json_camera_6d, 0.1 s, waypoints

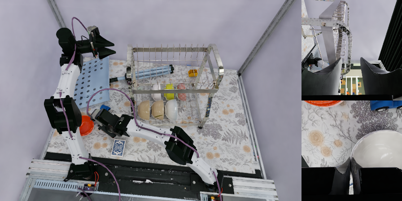R -217 166 935, -53 17 83, 48 -75 46, 5. L -170 -232 772, 98 -17 10, -2 -57 -82, 37. Camera 954, 2 -52 -85
{"right": {"position": [-0.217, 0.166, 0.935], "rotation": [-0.701, -0.638, -0.318, 0.477, -0.751, 0.456], "gripper": 0.005}, "left": {"position": [-0.170, -0.232, 0.772], "rotation": [-0.198, -0.805, 0.560, -0.017, -0.568, -0.823], "gripper": 0.037}}

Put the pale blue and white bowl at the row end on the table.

{"right": {"position": [-0.214, 0.167, 0.943], "rotation": [-0.715, -0.631, -0.300, 0.484, -0.757, 0.438], "gripper": 0.000}, "left": {"position": [-0.160, -0.226, 0.762], "rotation": [-0.161, -0.839, 0.519, -0.008, -0.525, -0.851], "gripper": 0.038}}
